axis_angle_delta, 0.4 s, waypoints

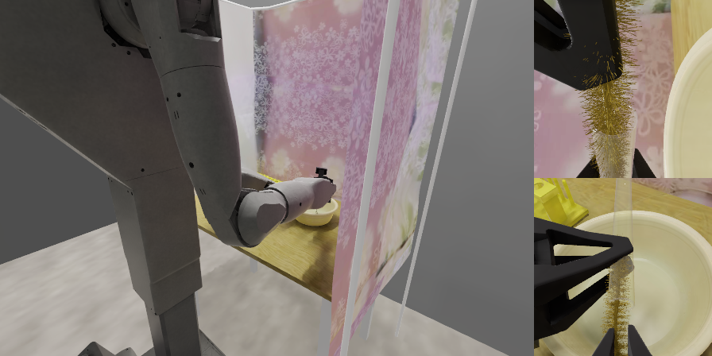R 610 -159 162, 69 51 -52, 54 -83 -11, 8. L 669 -114 147, 77 -63 -9, -10 2 -100, 17. Base. Camera -281 -678 610, 70 63 -34, 67 -74 0

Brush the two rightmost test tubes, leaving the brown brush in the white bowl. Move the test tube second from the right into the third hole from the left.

right position: -5.3 -3.7 0.3; rotation: -0.49 -0.28 -0.83 0.4; gripper: 0.0
left position: 0.0 0.0 0.0; gripper: 0.0
base: 0.0 0.0 0.1
